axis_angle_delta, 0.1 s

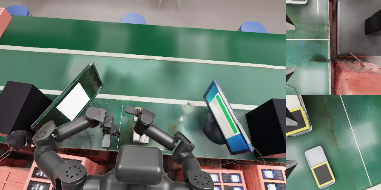R 414 26 101, 7 17 -98, 95 -32 1, 62. L 287 199 132, -17 0 -99, 0 100 0, 66. Camera 57 -6 1314, 42 2 -91, 8 -100 2

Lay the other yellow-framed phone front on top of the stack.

right position: 1.6 0.8 -0.4; rotation: 0.24 -0.08 -0.97 9.8; gripper: 6.6
left position: 0.0 0.0 0.0; gripper: 6.7
